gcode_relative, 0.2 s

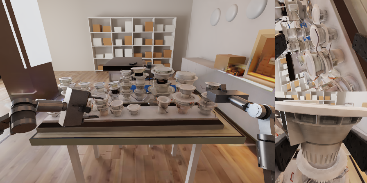R 813 -467 185, 100 1 -10, 1 -100 -1, 58. L 662 215 144, 70 -57 -43, -33 27 -91, 94. Base. Camera 47 3 487, 93 0 -38, 0 -100 -1

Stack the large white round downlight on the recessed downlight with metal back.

T1 G91 G1 X2.9 Y-1.0 Z-0.7 A-0.1 B-0.4 C0.0 S16.9
